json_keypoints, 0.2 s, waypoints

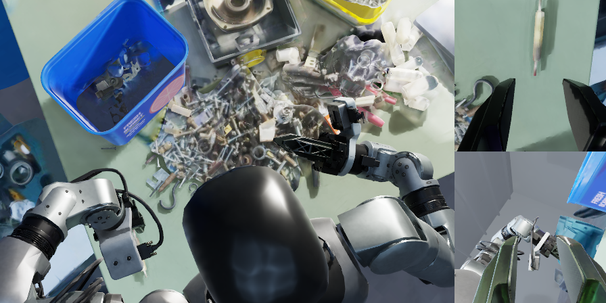R 169 -113 180, 52 79 34, 39 13 -91, 31. L 159 170 82, -21 2 -98, 10 99 0, 39. Camera 38 43 1016, 18 -9 -98, -42 -91 0
{"right": {"points": [106.8, -207.8, 139.3, 158.9, -116.7, 202.8, 178.9, -110.1, 156.4]}, "left": {"points": [184.1, 166.7, 199.4, 161.5, 198.7, 82.3, 155.6, 140.4, 82.2]}}

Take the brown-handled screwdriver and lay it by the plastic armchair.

{"done": true}
